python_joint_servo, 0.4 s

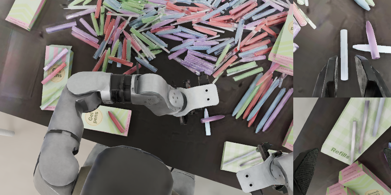R joints -94 -112 115 -25 -12 -17 52, 159 -285 72, 3 -6 -100, 77 64 -2, 82. L joints -71 22 -63 2 -84 61 26, 259 -88 40, 26 -49 -83, -88 -47 1, 21. Camera 92 -3 951, 15 5 -99, 32 -95 0
right.servo_j([-1.641, -1.947, 2.001, -0.430, -0.210, -0.305, 0.916])
right.gripper.move(0.082)
left.servo_j([-1.239, 0.376, -1.099, 0.032, -1.468, 1.061, 0.448])
left.gripper.move(0.021)

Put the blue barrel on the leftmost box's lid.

left.servo_j([-1.199, 0.358, -1.169, 0.090, -1.346, 0.978, 0.357])
left.gripper.move(0.022)
